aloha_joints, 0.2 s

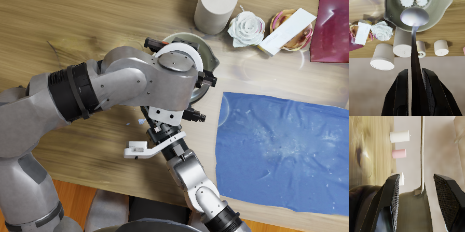R joints -14 -10 47 -4 -73 8 -3, 275 82 108, 74 67 -2, 9 -8 99, 35. L joints -127 48 -91 6 6 -31 -70, 329 23 266, 51 -8 -85, 9 100 -5, 13. Camera 141 33 870, 14 -2 -99, 21 -98 5
[-2.221, 0.835, -1.591, 0.106, 0.101, -0.539, -1.224, 0.16, -0.241, -0.167, 0.815, -0.069, -1.273, 0.143, -0.044, 0.42]

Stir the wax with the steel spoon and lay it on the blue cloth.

[-2.231, 0.813, -1.596, 0.132, 0.134, -0.545, -1.223, 0.00, -0.257, -0.138, 0.831, -0.047, -1.285, 0.145, -0.063, 0.43]
